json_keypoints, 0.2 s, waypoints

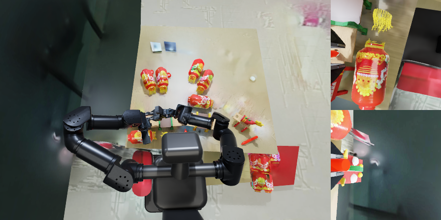R 372 197 188, 0 94 -34, 100 0 1, 19. L 270 186 240, 0 0 -100, -18 98 0, 25. Camera 32 51 1326, 32 0 -95, -3 -100 -1
{"right": {"points": [372.0, 83.9, 227.9, 352.5, 196.9, 187.5, 391.7, 196.9, 187.8]}, "left": {"points": [270.2, 186.1, 360.3, 266.3, 207.9, 240.3, 274.5, 164.1, 240.4]}}

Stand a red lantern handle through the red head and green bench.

{"right": {"points": [373.5, 77.6, 220.7, 363.3, 191.2, 182.3, 383.3, 191.3, 182.4]}, "left": {"points": [270.4, 185.8, 360.4, 266.4, 208.2, 240.4, 274.8, 163.5, 240.4]}}
